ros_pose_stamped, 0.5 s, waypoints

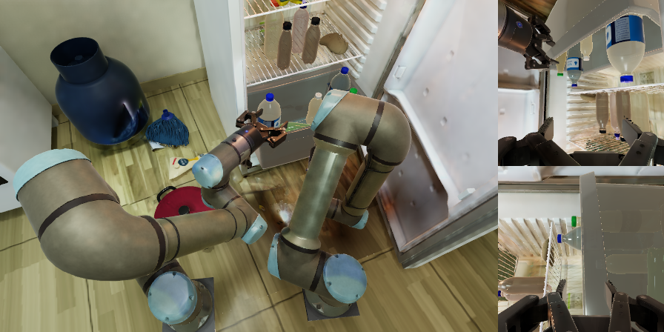R 546 -302 342, 96 -27 -2, -2 1 -100, 52. L 459 -100 520, 72 -66 -21, 68 73 0, 87. Camera -127 22 1187, 53 -3 -85, -10 -99 -2
right_pose: {position: {x: 0.5457, y: -0.3025, z: 0.3417}, orientation: {x: -0.430, y: 0.570, z: -0.556, w: 0.426}}
right_gripper: {position: 0.0521}
left_pose: {position: {x: 0.4592, y: -0.1001, z: 0.5197}, orientation: {x: 0.284, y: 0.724, z: -0.229, w: 0.585}}
left_gripper: {position: 0.0870}

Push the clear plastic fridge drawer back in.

right_pose: {position: {x: 0.5578, y: -0.2998, z: 0.3446}, orientation: {x: -0.430, y: 0.565, z: -0.559, w: 0.428}}
right_gripper: {position: 0.0518}
left_pose: {position: {x: 0.4592, y: -0.1000, z: 0.5198}, orientation: {x: 0.285, y: 0.724, z: -0.229, w: 0.585}}
left_gripper: {position: 0.0876}
